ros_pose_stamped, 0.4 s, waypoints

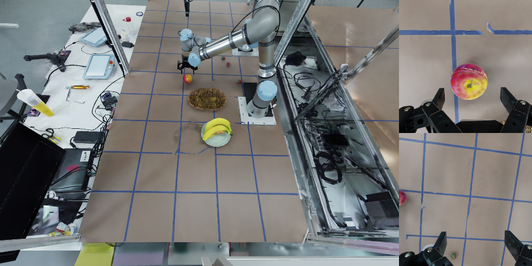R 532 -216 364, 1 -7 -100, 13 -99 7, 88. L 518 93 87, 0 0 -100, -100 -1 0, 87. Camera 454 1131 1030, -3 -48 -88, -100 -1 4
right_pose: {position: {x: 0.5315, y: -0.2162, z: 0.3642}, orientation: {x: 0.997, y: 0.063, z: 0.003, w: 0.034}}
right_gripper: {position: 0.0876}
left_pose: {position: {x: 0.5177, y: 0.0931, z: 0.0868}, orientation: {x: 0.709, y: -0.705, z: 0.000, w: 0.002}}
left_gripper: {position: 0.0870}

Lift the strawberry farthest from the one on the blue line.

left_pose: {position: {x: 0.4469, y: 0.1070, z: 0.1717}, orientation: {x: 0.679, y: -0.701, z: 0.097, w: 0.194}}
left_gripper: {position: 0.0875}
